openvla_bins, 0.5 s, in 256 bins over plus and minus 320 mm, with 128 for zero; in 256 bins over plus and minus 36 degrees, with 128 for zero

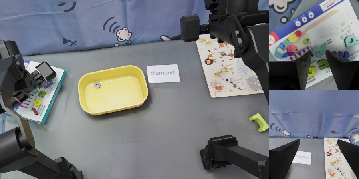R 202 -194 623, -11 -44 89, 99 -15 5, 85. L -360 2 791, -18 22 96, 71 -64 28, 33. Camera 784, 1 -38 -93

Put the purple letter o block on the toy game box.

128 128 128 128 128 128 253 131 125 121 128 129 129 93
